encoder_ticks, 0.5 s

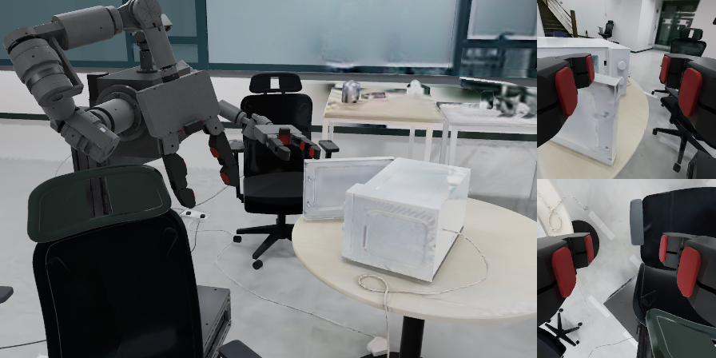R joints 55 40 158 108 116 -89 -82, 415 -416 384, 28 2 -96, -66 -72 -21, 106. L joints -51 -34 82 -107 24 -46 -70, 548 283 276, 56 -82 -10, -82 -57 4, 106. Torso joints 553. Base. Camera 801 -1546 847, -19 92 -34, 98 20 0
2673,2507,3845,3282,3370,1030,1113,106,1468,1660,2980,827,2323,1522,1257,106,553,0,0,2048

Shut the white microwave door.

2673,2507,3845,3282,3370,1030,1113,106,1575,1609,2794,917,2300,1417,1240,106,553,0,0,2048
